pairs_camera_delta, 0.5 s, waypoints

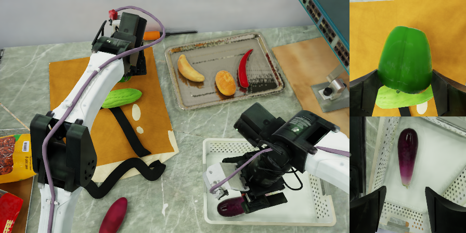R 180 165 684, -26 60 76, -31 -79 52, 64. L -164 -133 887, -31 -17 93, 95 -12 29, 77. Camera 804, -1 -46 -89

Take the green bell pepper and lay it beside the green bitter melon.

R: position x=+2 y=+29 z=+43 rotation rx=-0.8 ry=+1.2 rz=+0.8 grip=-1 | L: position x=-3 y=+7 z=+26 rotation rx=+0.2 ry=-0.1 rz=-0.1 grip=-41
